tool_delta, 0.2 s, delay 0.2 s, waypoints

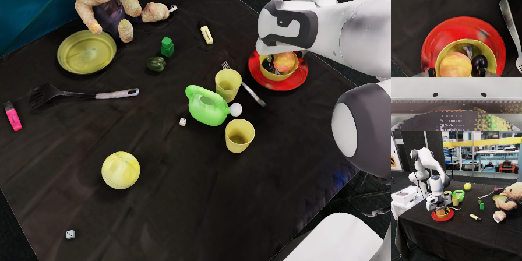R 280 694 613, 0 100 0, -98 0 -17, 79. Camera 761, 1 89 46, 100 -1 0

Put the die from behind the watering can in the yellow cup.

R503502479500500500501
